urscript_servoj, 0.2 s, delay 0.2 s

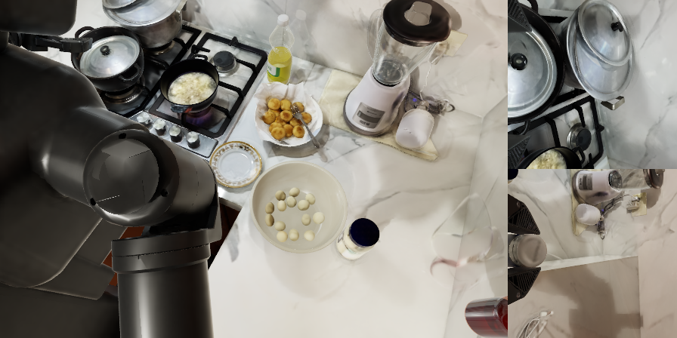R joints 64 -30 -97 -100 -40 37 69, 109 -726 405, 81 -5 -59, -6 -100 0, 36. L joints 20 7 29 -153 -15 69 -56, 373 342 252, 79 -19 -58, -25 -97 -2, 103. Camera -80 -374 870, 40 19 -90, 42 -91 -1
servoj([1.1133, -0.5164, -1.6882, -1.7396, -0.6925, 0.6542, 1.2070]) # right
rq_move(165) # right
servoj([0.3459, 0.1271, 0.5109, -2.6755, -0.2690, 1.1979, -0.9704]) # left
rq_move(0) # left

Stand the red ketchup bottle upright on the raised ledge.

servoj([1.0852, -0.7313, -1.7214, -1.3791, -0.6323, 0.7244, 1.0667]) # right
rq_move(255) # right
